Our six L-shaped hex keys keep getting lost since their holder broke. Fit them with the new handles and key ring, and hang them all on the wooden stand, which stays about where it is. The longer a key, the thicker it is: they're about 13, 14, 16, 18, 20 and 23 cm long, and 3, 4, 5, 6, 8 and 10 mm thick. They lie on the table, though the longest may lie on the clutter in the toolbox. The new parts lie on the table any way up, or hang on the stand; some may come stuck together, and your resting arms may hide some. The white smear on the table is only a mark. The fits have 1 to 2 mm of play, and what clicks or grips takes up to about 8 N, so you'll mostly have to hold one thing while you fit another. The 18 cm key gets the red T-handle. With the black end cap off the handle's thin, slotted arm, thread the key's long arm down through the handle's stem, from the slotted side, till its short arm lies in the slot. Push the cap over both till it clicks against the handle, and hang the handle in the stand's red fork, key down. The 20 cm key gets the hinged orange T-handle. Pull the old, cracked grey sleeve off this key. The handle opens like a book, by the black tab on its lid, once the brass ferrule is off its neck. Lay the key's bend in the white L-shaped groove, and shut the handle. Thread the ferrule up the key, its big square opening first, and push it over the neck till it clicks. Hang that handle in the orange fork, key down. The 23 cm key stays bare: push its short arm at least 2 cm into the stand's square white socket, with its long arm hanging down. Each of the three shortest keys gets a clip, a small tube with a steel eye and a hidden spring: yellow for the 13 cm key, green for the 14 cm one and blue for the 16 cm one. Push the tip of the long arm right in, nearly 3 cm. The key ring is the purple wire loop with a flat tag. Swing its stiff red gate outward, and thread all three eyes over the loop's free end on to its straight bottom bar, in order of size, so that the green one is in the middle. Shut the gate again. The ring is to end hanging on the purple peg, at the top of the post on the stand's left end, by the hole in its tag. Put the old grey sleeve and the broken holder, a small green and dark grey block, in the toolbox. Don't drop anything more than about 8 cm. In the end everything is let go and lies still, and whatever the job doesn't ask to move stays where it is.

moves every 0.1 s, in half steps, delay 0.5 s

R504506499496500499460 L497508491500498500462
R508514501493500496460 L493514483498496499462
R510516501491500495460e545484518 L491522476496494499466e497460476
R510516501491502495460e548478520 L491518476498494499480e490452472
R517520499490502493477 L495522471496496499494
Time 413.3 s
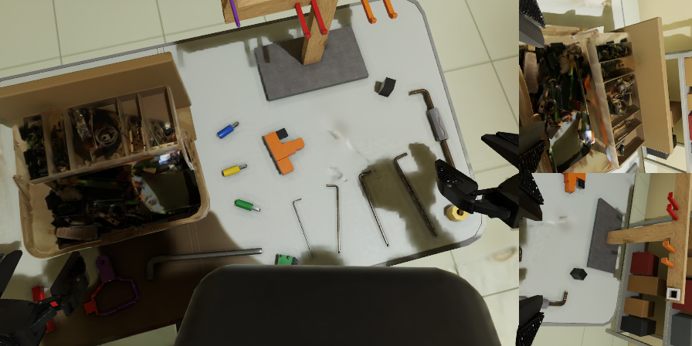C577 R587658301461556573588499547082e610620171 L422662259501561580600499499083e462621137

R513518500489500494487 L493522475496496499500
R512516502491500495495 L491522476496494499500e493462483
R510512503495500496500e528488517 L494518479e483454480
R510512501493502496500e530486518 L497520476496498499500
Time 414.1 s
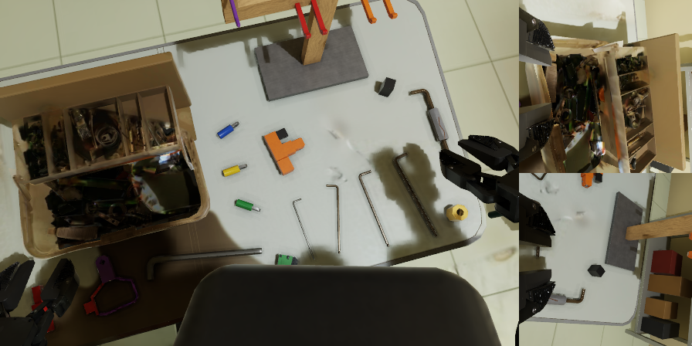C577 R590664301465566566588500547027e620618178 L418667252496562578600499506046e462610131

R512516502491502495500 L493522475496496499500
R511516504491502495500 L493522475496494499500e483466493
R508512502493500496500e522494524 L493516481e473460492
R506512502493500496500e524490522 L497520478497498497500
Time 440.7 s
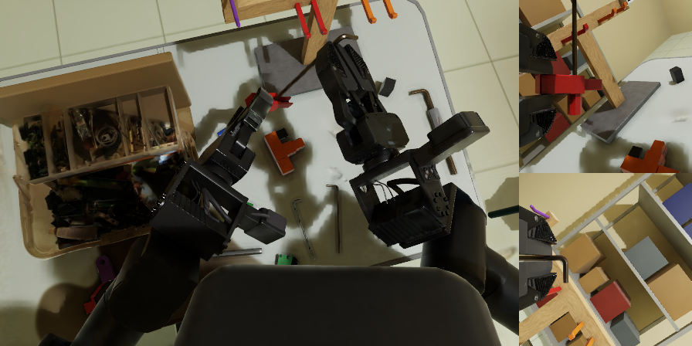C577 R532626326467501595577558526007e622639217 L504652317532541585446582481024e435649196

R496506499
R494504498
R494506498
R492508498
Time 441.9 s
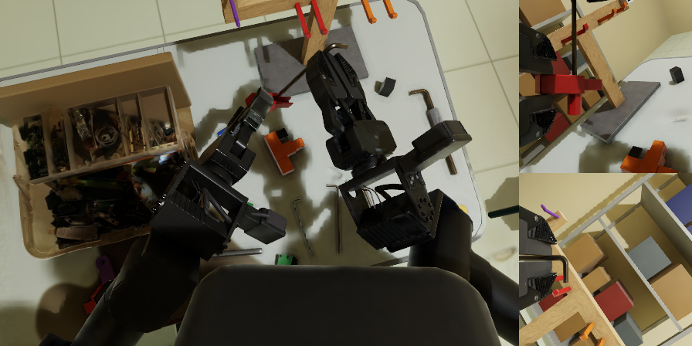C577 R529630325467501595577558526007e619641215 L504652317532541585446582481024e435649196

R483526493500500500494
R482526492
R480532491500502500494
R487520494
R489516494
R490514497
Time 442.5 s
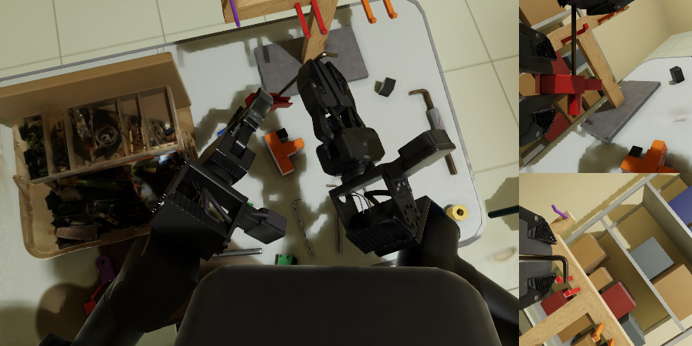C577 R526635324468500595577558526007e615643214 L504652317532541585446582481024e435649196

R489516496
R490512497
R493510496
R493508496503500499494
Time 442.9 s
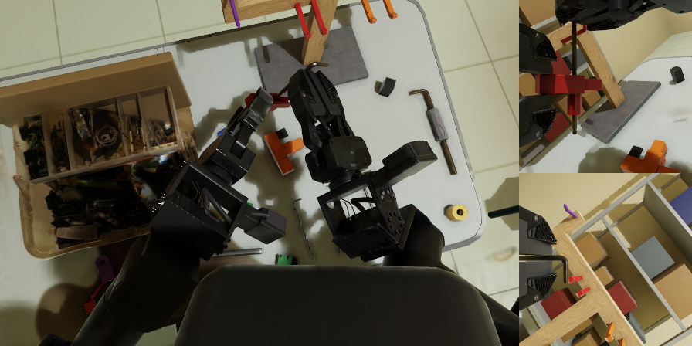C577 R523639323469500595577558526007e612644212 L504652318532541585446582481024e435649196

R492510498
R492512498
R494506498e488502490
R496504499500500500514e491502489
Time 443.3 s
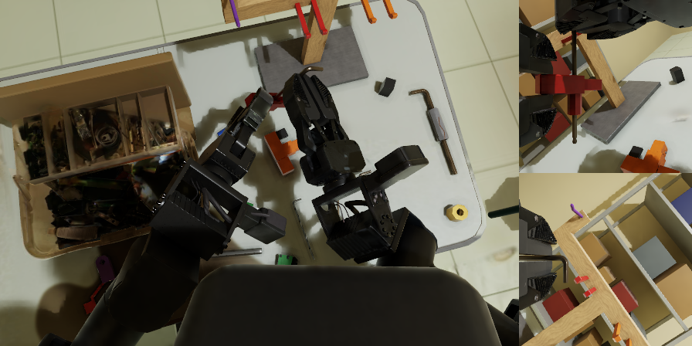C577 R521641322469500595577558526007e610645211 L504652318532541585446582481024e435649196

R500502500500500500510
R500502500500500500508
hold
hold
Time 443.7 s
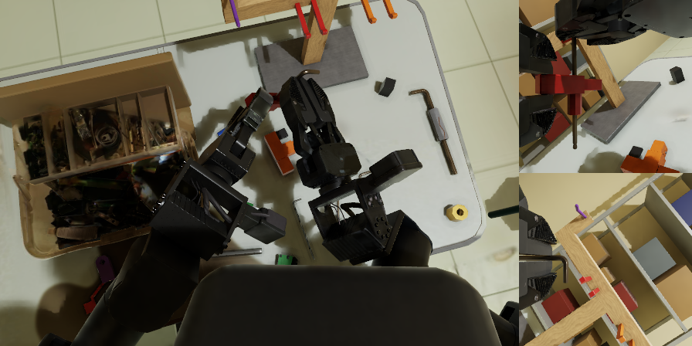C577 R520643322469499595578557526007e609646211 L504652318532541585446582481024e435649196

hold
hold
hold
hold
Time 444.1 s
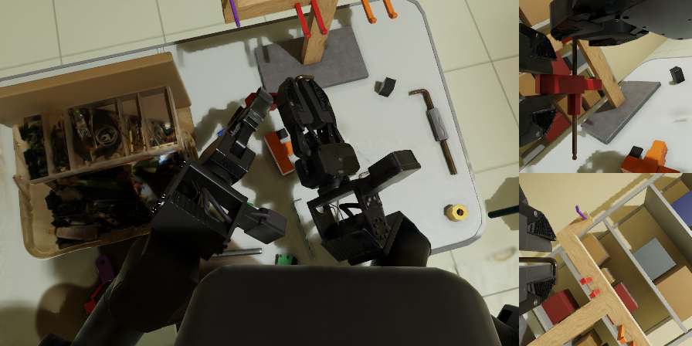C577 R520643322468499595577557526015e608646210 L504652318532541585446582481024e435649196

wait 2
R506504502500500500531
R511508504500500500531
R515512505500500500524
R515514505500500500510
R510510503
R504504499
R510502474
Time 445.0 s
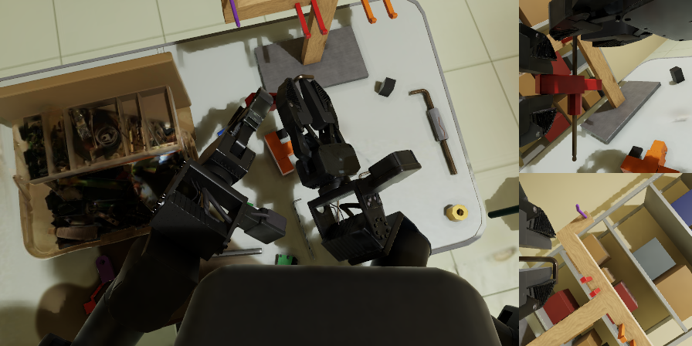C577 R521644322469499595577558526029e608646209 L504652317532541585446582481024e435649196

R518502451
R532524466494506492500
R545544491488512484500
R539534504492510487500
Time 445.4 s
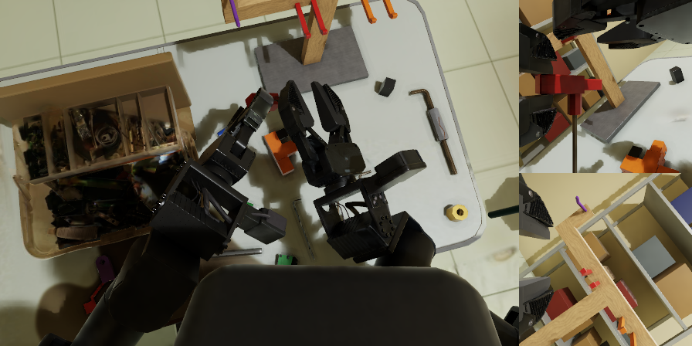C577 R523645323469499595577558526045e610645209 L504652317532541585446582481024e435649196

R536534513494510487500e500496487
R543544522490512484500e494500492
R547548525490514484500
R547546525491514482500
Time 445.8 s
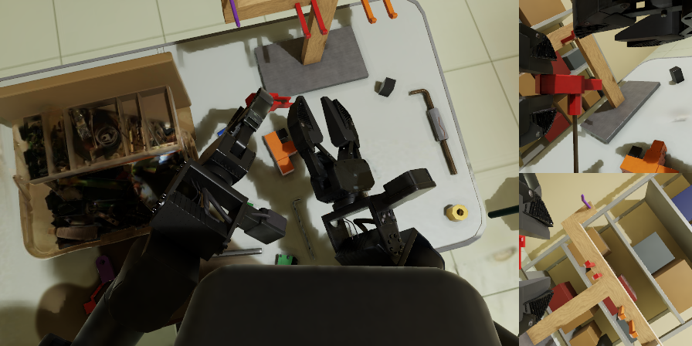C577 R528648317472502596580555523046e613642204 L504652317532541585446582481024e435649196

R548550526489514482500
R547544525491514482500
R546544527491514482500
R546546527491514482500
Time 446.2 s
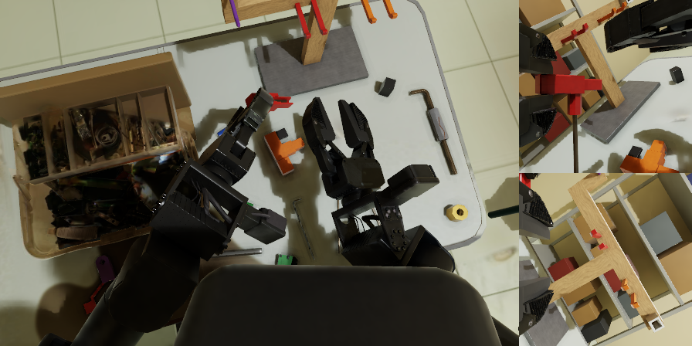C577 R537656320480510598587548513046e613641203 L504652317532541585446582481024e435649196

R546544527492514485500
R547546525490514484500e481512507
R548548528489514482500e479514508
R547544525491514482500
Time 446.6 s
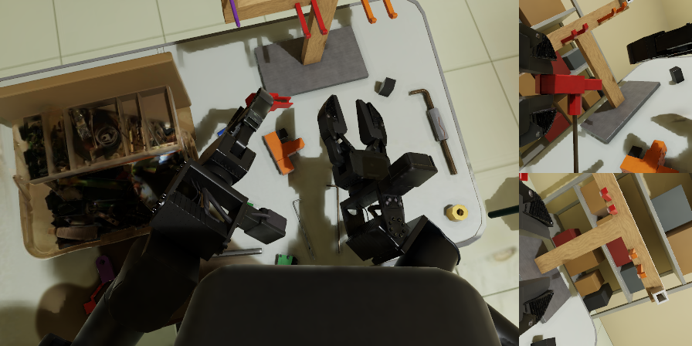C577 R546666325492519598593537501046e613642204 L504652317532541585446582481024e435649196

R548544528493514483500
R546546527491514482500
R543542524490512484500
R526524517494508492500
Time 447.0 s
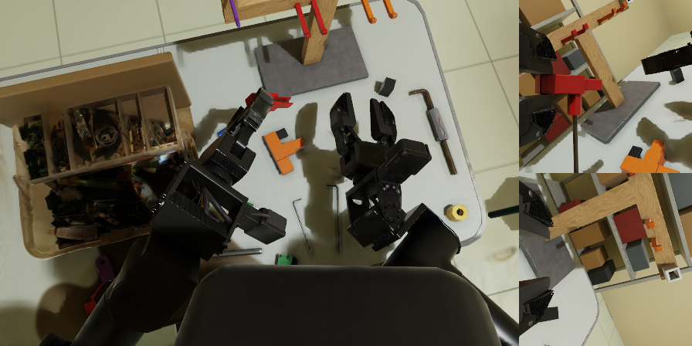C577 R555675330504525597596525489046e610644206 L504652317532541585446582481024e435649196

R523520514496508492500
R522522511496506492500
R522522511496506492500
R518518510496506492500
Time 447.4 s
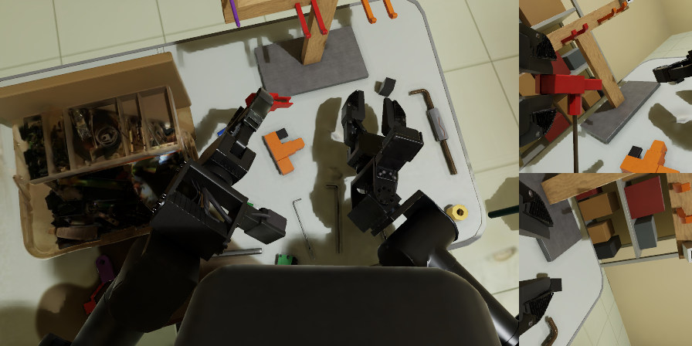C577 R565684335517530594597513479046e607646209 L504652317532541585446582481024e435649196

R514512509495504494500
R510510507497504495500
R510508507
R507508504499502497500e506500514
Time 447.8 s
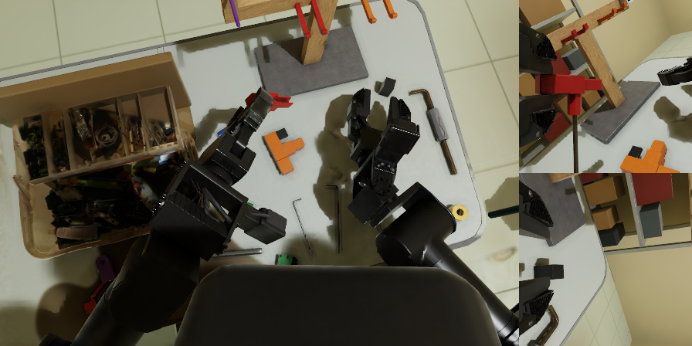C577 R570689337523532592596507474046e605648212 L504652317532541585446582481024e435649196

R507508504499502497500e508500515
R505506506499502497500
R505508504497502497500
R503506503
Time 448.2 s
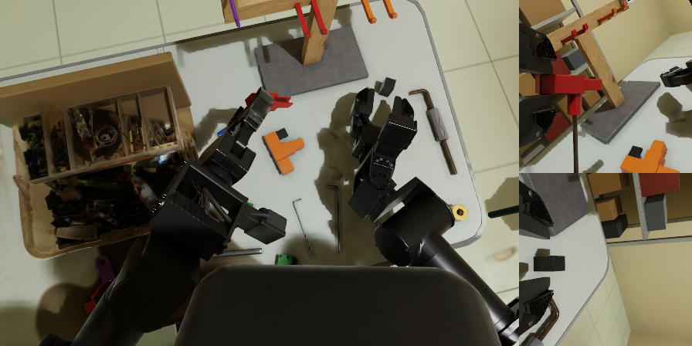C577 R572691339527533591596503471046e604648214 L504652317532541585446582481024e435649196

hold
hold
hold
hold
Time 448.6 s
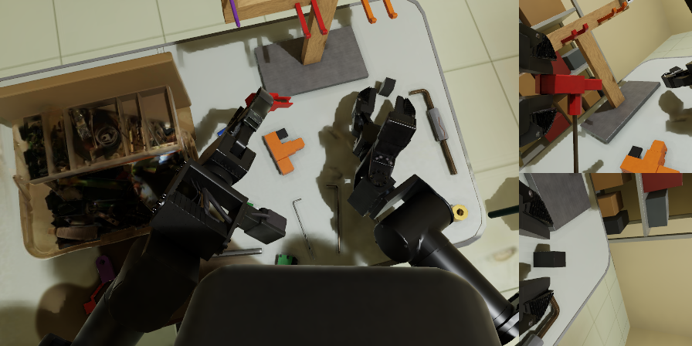C577 R574693340529533590595501469046e605648216 L504652317532541585446582481024e435649196

R503506509
R507512517
R506510514
R506506514
R503504516
R505502516
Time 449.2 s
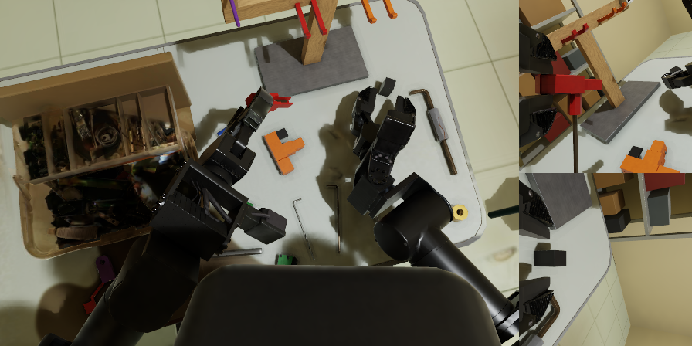C577 R574694340530534589595500469046e605649217 L504652317532541585446582481024e435649196

R505502512
R503502511
R501502509
R501502509
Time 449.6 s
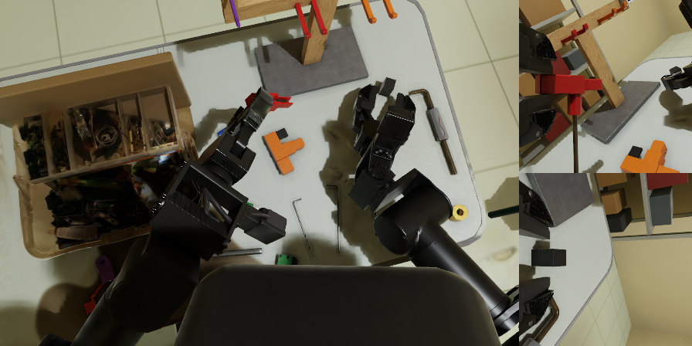C577 R576696343530534589595499469046e604649218 L504652317532541585446582481024e435649196

R503502509
R503500509
R500500506502500501460
R499500502502500501460
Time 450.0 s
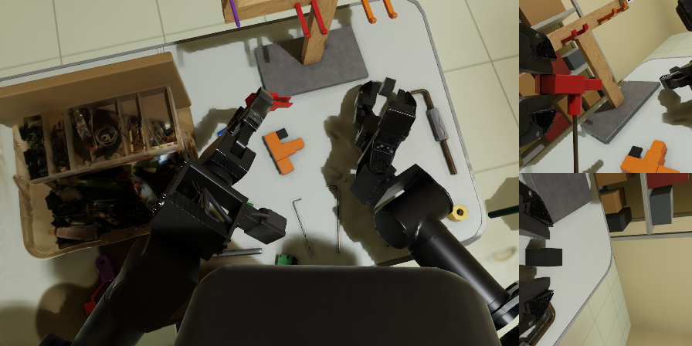C577 R576696345530534589595499469046e604649220 L504652317532541585446582481024e435649196

R500500500500500500463e508498507
R497498501500498500480e508498507
R497498501500498500479
R496500499500500500479
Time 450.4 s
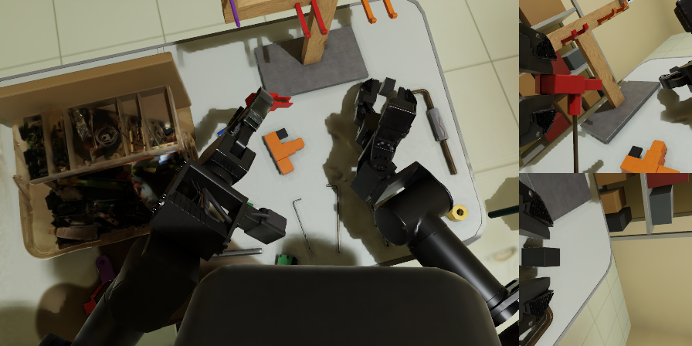C577 R577697347530534589595499469042e603650221 L504652317532541585446582481024e435649196

hold
hold
hold
hold
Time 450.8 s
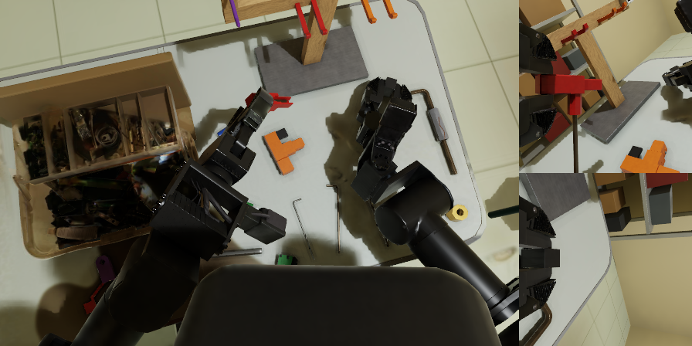C577 R577697347529533590595500469022e604649222 L504652317532541585446582481024e435649196

hold
hold
R500488500 L499500497497502495490
R500476500502498501490 L497498497495504490490
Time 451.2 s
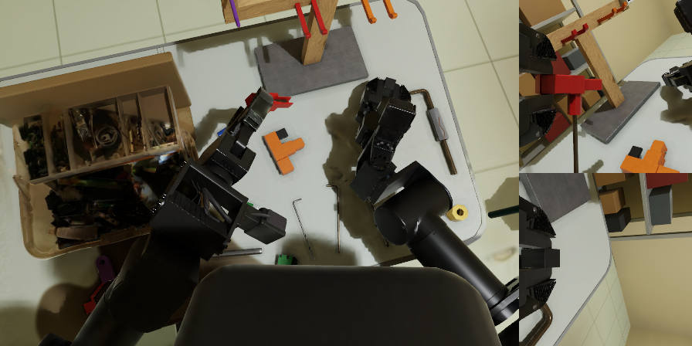C577 R577697347530533590595499469022e604649222 L504652317532541585446582481024e435649196

R498468499 L495498494493504489490
R499470496 L495498494493504489490
R497470497 L495498494494504487490
R494474492503494505490 L495498494494504487490
R490476486506492508490 L495500494493504489490
R489478482506492508490 L495498494493502489490
R485478482506490508490 L495498494493502489490
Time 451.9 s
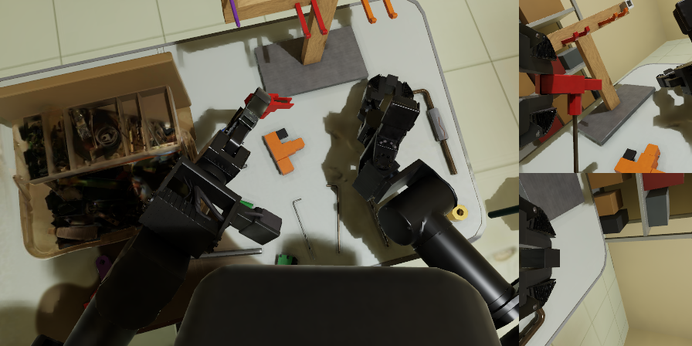C577 R577692347529533590595500470022e606649221 L504651317537542583451585479024e434648196

R486478483506490508490 L495498494493504489490
R490484486504492508490 L495500494494504492490
R490482486506492508490 L495500496494502492490
R488480484508492509490 L497500495495502490490
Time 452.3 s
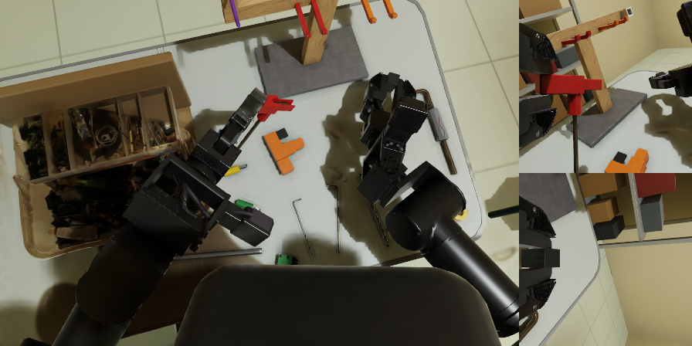C577 R575688345524532592596504473022e609647219 L503650316543542580458588476024e432647195

R485482481506490508490 L495500494494504487490
R485480481506490508490 L496502492494504487490
R487478481506490508490e508490473 L494500494493502489490
R490486486505492506490e503494478 L497502495494502492490
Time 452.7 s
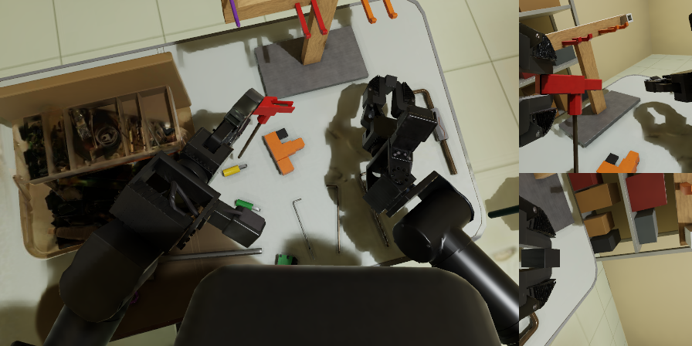C577 R572684342517529594597510480022e612645215 L503650315547542577464590473024e430646195

R492486487505494506490 L497502495494504492490
R488482484506492508490 L498502493493504489490
R485478481507490511490 L495502494493504489490
R487480481508490509490 L498502493493504489490
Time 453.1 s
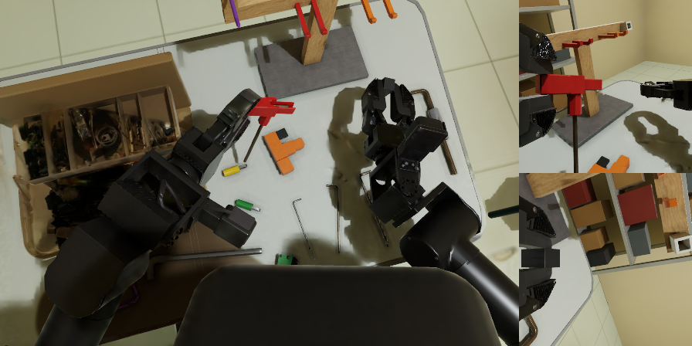C577 R569680339508526596598517487022e615642212 L502649314553541575472591470024e428645194

R487480481506490508490 L497502495493502489490
R490486486505494506490 L497502495494502492490
R490484486505494506490 L498502493495504490490
R486482483506490508490 L500502494495504490490
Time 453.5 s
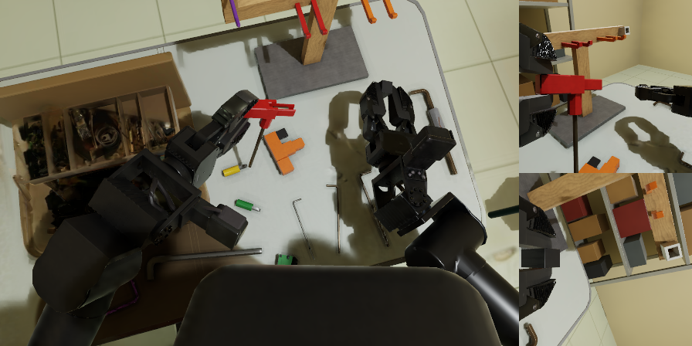C577 R566677336501522597597523494022e616641208 L502649313557540572478592467024e427644193

R485482481505488510490 L498504493493502489490
R487480481506490508490 L501502492494504487490
R485478482506492508490 L501502492494504487490
R490484486505494506490 L497504495494502492490
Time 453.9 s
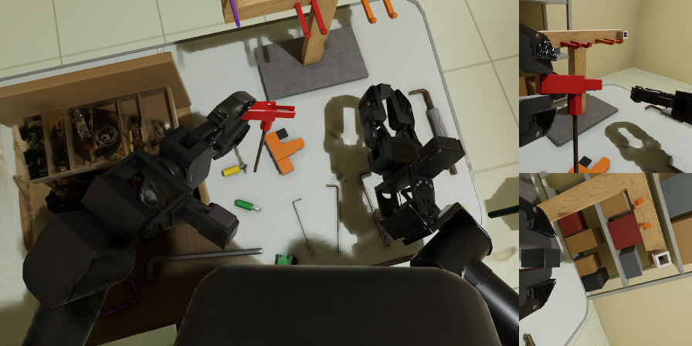C577 R564673333495518598596528500022e619638205 L502648312561538569484592463024e426644193

R488486486504492508490 L500504494494502492490
R485484482506490508490 L502502492493504489490
R485480481508490509490 L503504490494504487490
R485482481506490508490 L501502492494504487490
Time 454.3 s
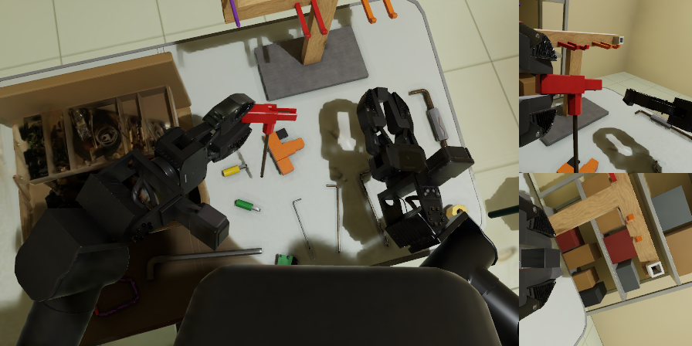C577 R561669329487514598594534508022e621636203 L502648311566535566491591460024e425643192

R485486481506490508490 L501504490493504489490
R488488484504492508490 L500504494494502492490
R488490484502492507490 L502504492494502492490
R485484482504490508490 L504504493493504489490
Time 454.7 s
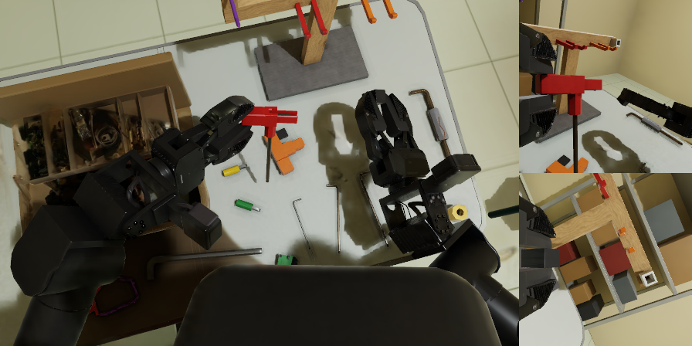C577 R558666326480508598591538515022e622634202 L502648309570533564497590456024e425643192

R483478480508490509490e499494485 L505504491494504487490
R485480481508490509490e497496484 L502502492494504487490
R489484482506492508490 L505502491494504487490
R494488487505494506490 L502502494495502490490
